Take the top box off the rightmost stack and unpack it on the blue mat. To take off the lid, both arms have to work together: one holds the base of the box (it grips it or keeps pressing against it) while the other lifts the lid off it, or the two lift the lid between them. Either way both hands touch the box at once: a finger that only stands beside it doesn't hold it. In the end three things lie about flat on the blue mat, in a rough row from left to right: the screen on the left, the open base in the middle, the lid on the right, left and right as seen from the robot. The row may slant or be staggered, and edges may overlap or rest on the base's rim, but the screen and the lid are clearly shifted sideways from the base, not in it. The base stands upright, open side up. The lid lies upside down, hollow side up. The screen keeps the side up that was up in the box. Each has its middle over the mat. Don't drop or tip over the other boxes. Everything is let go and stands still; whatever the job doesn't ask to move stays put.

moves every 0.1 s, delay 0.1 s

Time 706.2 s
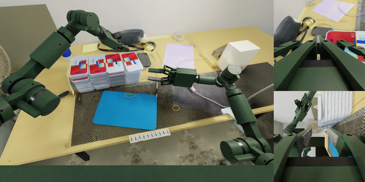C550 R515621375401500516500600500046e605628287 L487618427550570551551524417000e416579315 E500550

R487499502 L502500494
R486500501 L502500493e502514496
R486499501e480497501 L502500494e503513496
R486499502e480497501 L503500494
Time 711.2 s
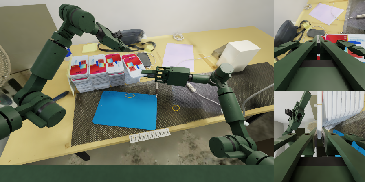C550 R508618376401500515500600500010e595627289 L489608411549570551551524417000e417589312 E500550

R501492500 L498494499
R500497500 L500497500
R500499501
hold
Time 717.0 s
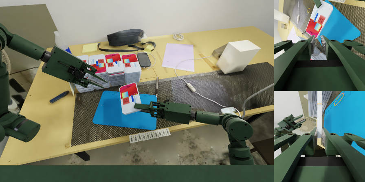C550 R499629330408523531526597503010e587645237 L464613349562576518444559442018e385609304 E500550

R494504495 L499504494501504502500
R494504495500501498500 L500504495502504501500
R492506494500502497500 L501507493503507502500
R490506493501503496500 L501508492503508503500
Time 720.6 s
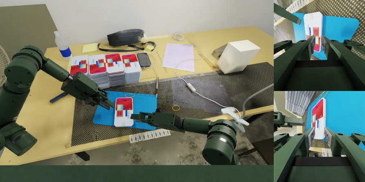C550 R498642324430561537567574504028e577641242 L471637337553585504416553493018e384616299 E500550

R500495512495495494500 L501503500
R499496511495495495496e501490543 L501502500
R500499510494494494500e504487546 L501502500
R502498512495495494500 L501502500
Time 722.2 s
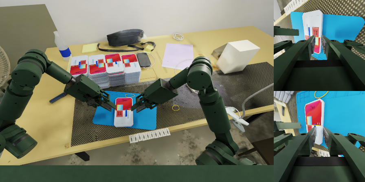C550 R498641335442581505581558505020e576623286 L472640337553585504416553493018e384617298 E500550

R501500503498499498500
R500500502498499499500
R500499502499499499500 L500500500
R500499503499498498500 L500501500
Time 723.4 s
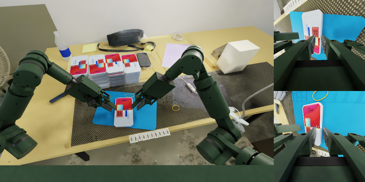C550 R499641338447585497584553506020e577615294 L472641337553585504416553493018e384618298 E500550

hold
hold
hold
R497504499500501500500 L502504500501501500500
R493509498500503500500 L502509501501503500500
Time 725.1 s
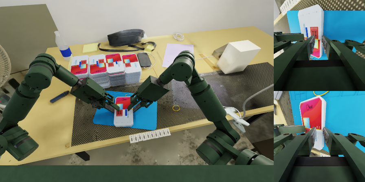C550 R494644338447585499585553503021e577616293 L475644337553585503415553496021e387618298 E500550

R510496500 L513496500
R511497501 L514497500
R511499501 L514498501
R512501501 L515500501
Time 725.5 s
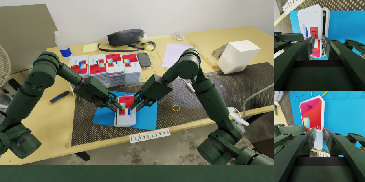C550 R499643338447585499585553503021e579617293 L480644337552585503415553496021e390617299 E500550

R511501500 L513500500
R505503500 L507500499
R500506500 L503501500
R499507500 L502501500
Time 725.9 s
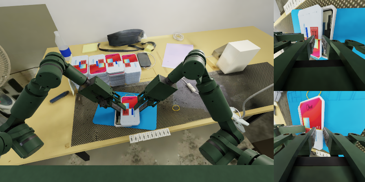C550 R502645338447585499585553503021e581618292 L483644337553585503415553496021e392617300 E500550

R499508500 L502501500
R503504500 L497499500
R507499500 L493498499
R509494500 L494495499
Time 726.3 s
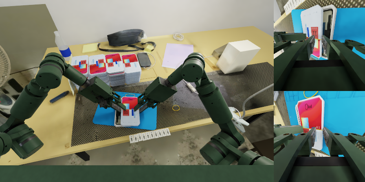C550 R503647338447585499585553503021e582619292 L482644337553585503416553496021e391617299 E500550

R509491500 L496492500
R509489501 L497491500
R509490501 L498492500
R505490501500500507500 L496497500499500508500
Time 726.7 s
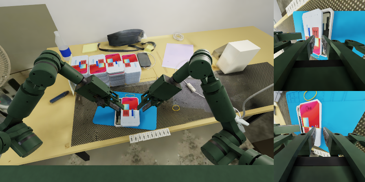C550 R507643338447585499585553503021e584620292 L481641337553585503415553496021e392614302 E500550

R502489501499500515500 L494501500499500516500
R502490500499501517506 L495500501500500518500
R502490499499501516506 L494501501500500518500
R502495499499500509505 L497500501500500510500
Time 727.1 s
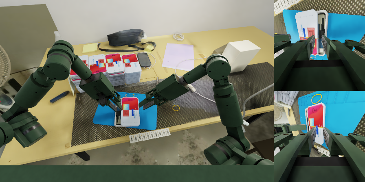C550 R507638338428570498570572503024e588626287 L478643337529596501405530496021e399606308 E500550

R502495500500501509506 L498499501500500509500
R501492500500501512505 L495501500499500513500
R502494500499500511500 L496500500500500511500
R501494500499500510505 L497500500500500510500e523491501
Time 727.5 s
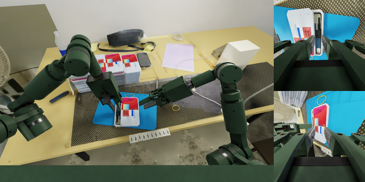C550 R508635338419558498558581502028e591630282 L476643337515599501401515496021e408598311 E500550

R501494500499501509505 L497500500499500510500e525493499
R501495500499501509500 L498500500499500509500
R501495500500500508500 L497500500500500508500
R501496499500500506505 L499500500500500504500
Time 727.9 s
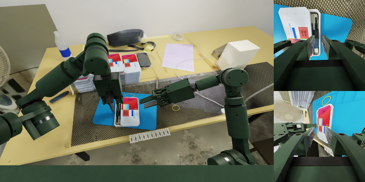C550 R508633338412547498547588502031e592634278 L475643337501600500400501496021e415595311 E500550

R501496499499500506505 Le508505496
R501496500499500506500 Le508508495
R501497501500501506500
R501497500500501505500
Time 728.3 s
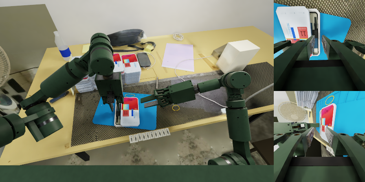C550 R508631338408539499539592501035e592635276 L475643337500600500400500496021e418596311 E500550

R501497499499500504500
R500498500500500503500
R500498500500500503505 Le506506496
R500497500500500504505 Le507507495
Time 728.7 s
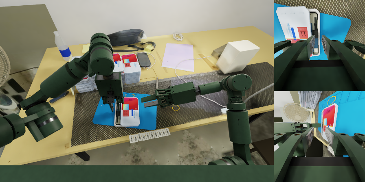C550 R508630338406534499534594501035e592636273 L474643337500600500400500496021e418596310 E500550

R500497500500500504500
R501498500499500504500
R501497500499500504500
R500497500500500504500
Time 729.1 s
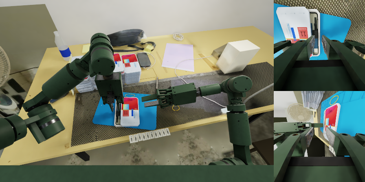C550 R509629338404528499528596500038e592637272 L475643337500600500400500496021e420597310 E500550

R500498500500500504500
R501498500500500504500
R501497500500500504500 Le506505496
Le505505496
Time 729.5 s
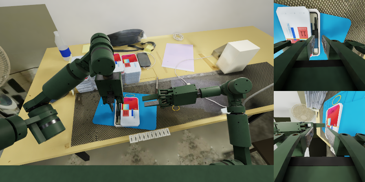C550 R509628338403522499522597501038e592638271 L474643337500600500400500496021e420598309 E500550

hold
hold
hold
hold
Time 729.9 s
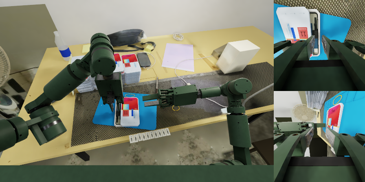C550 R509628338402522499522598501038e592638270 L475643337500600500400500496021e421598309 E500550

hold
hold
hold
L499505500
L498511501
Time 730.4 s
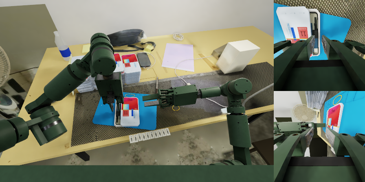C550 R509628338402522499522598500038e592638270 L475644337500600500400500496021e421599308 E500550

L498508501
L499505500
L500505500
L500503500500500500495
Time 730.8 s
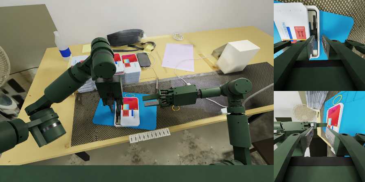C550 R509628338402522499522598500038e592638270 L474648337500600500400500496021e420601308 E500550

L500501500500500500495e503503497
L500500500500500500490e503503497
L501499500500500500494
hold
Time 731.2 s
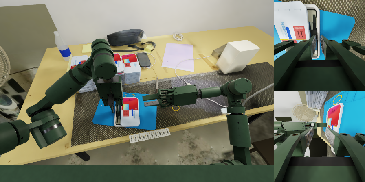C550 R509628338402522499522598500038e592638270 L474648337500600500400500496007e421602307 E500550

hold
hold
hold
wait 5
L500500500500500500495
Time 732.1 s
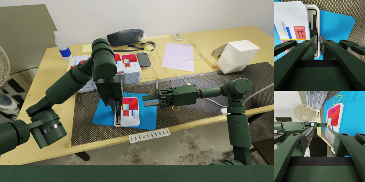C550 R509628338402522499522598500038e592638270 L474648337500600500400500496007e421602307 E500550

L500500500500500500495
hold
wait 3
L499497500500500496505
L499495500501500492500
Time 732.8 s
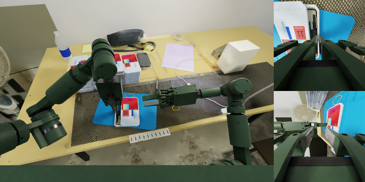C550 R509628338402522499522598500038e592638270 L474647337502600500400502496003e419603307 E500550

L499491500501500491500
L499487500500501491500
L499491500500501494500
L499491500500500494500
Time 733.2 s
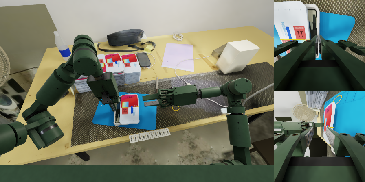C550 R509628338402522499522598500038e592638270 L474643337514599501401514497003e415606306 E500550

L499487500500501492500
L499491500500501494500
L499491500500500494500
L499487500500501492500
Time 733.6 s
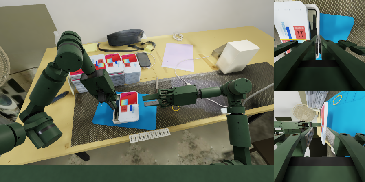C550 R509628338402522499522598500038e592638270 L473639337524597500403524498003e412607306 E500550

L499491501500501494500
L499497500
hold
hold
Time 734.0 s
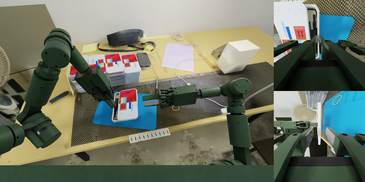C550 R509628338402522499522598500038e591638270 L473637337529596500404529499003e410608305 E500550

hold
R494501500
R488502499500500501500
R486502499500500502500
R487502499
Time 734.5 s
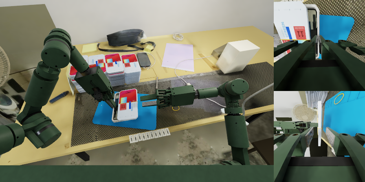C550 R505629338402520499520598501038e590638269 L473637337529596500404529498003e410608305 E500550

R488502499500500501500
R491501499
R492501499
R492501500
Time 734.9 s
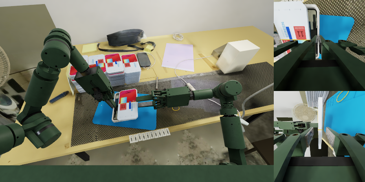C550 R501629337402519499519598501038e588638268 L473637337529596500404529498003e410608305 E500550

R492501500e503501498
R494501500e505501498
R495502499500500500495
R495501499500500501495
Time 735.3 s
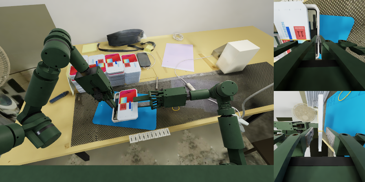C550 R498630337402519499519598501038e588638268 L473637337529596500404529498003e410608305 E500550

R496501500500500501495
R498500500500500500489
R499500500500500500489
R500500500499500500489
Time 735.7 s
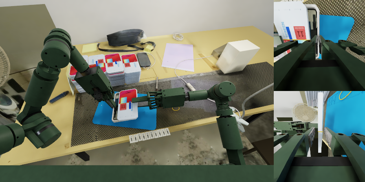C550 R497630337402518499518598501019e587638268 L473637337529596500404529498003e410608305 E500550

hold
hold
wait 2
R500499500500500500495
R500499500500500500495
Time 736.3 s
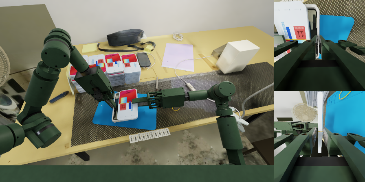C550 R497630337402519499519598500017e587638268 L473637337529596500404529498003e410608305 E500550

R500500500500500500492
hold
hold
hold
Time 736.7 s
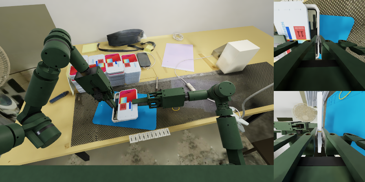C550 R497630337402519499519598500009e587638268 L473637337529596500404529498003e410608305 E500550

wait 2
R500499500500500500495
R500499500500500500495
R500500500500500500495
R500500500500500500505
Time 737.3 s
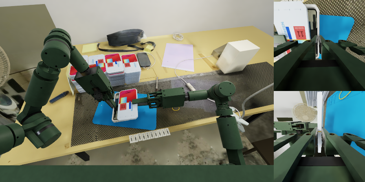C550 R497630337402519499519598500008e587638268 L473637337529596500404529498003e410608305 E500550

hold
R498494500
R497488500
R496486500
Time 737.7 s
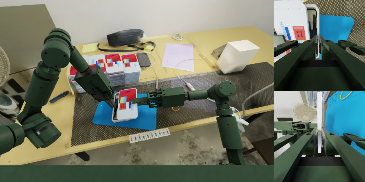C550 R496628337402518499518598500008e587638268 L473637337529596500404529498003e410608305 E500550

R497490500e504499503
R499496500e505500501
hold
hold
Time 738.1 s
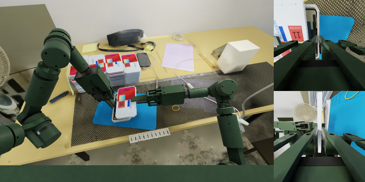C550 R495625337402518499518598500008e588638270 L473637337529596500404529498003e410608305 E500550

hold
R505498500
R511496500
R514495500
R514496501
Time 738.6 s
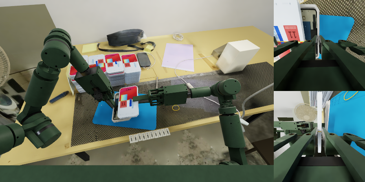C550 R499624337402519499519598500008e589638270 L473637337529596500404529498003e410608305 E500550

R513496501
R513495501
R514495501
R514496500
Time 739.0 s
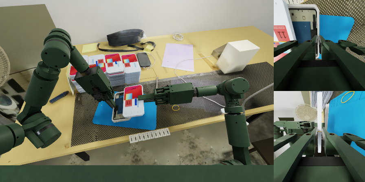C550 R505622337402518499518598500008e592638271 L473637337529596500404529498003e410608305 E500550

R513497500500501498500
R513497500500502497500
R514497500500501496500
R514497500500501496500
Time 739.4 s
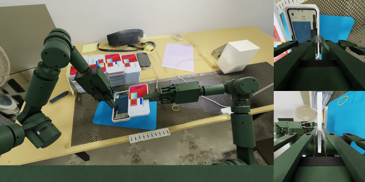C550 R511621337403522500522597500008e596638272 L473637337529596500404529498003e410608305 E500550

R514497500500501497500
R514497500500501496500
R509498501
R508499500500501497500
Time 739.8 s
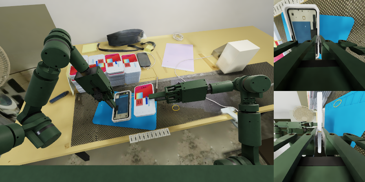C550 R516620337404527501527596499008e599637274 L473637337529596500404529498003e410608305 E500550

R512499499500502494500
R514498499500503493500
R514498499500502493500
R514498499500502493500
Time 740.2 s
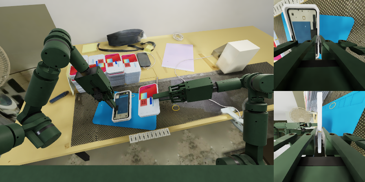C550 R521620336407536504536593498008e601636275 L473637337529596500404529498003e410608305 E500550

R509499500500501496500
R502500500480509500500
R500500500459518502500
R500499500454520503500
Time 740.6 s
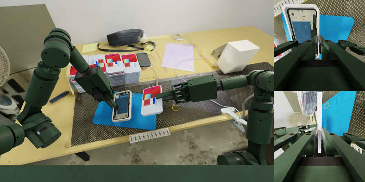C550 R523620336408540505535586463008e602635277 L473637337529596500404529498003e410608305 E500550

R500499500454519503500
R500499500454519502505
R499499500455520502500
R499499500455520502500
